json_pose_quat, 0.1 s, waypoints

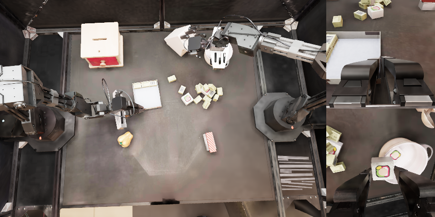R 233 -206 104, 10 -4 -99, 99 -10 10, 36. L 54 95 28, 10 -90 -43, -99 -11 1, 1. Camera -146 15 917, 22 -1 -98, -4 -100 0
{"right": {"position": [0.233, -0.206, 0.104], "rotation": [0.047, 0.740, 0.671, 0.026], "gripper": 0.036}, "left": {"position": [0.054, 0.095, 0.028], "rotation": [0.360, 0.632, -0.560, 0.397], "gripper": 0.001}}

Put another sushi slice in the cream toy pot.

{"right": {"position": [0.262, -0.236, 0.101], "rotation": [0.047, 0.653, 0.755, 0.045], "gripper": 0.025}, "left": {"position": [0.054, 0.096, 0.027], "rotation": [0.357, 0.629, -0.565, 0.397], "gripper": 0.000}}
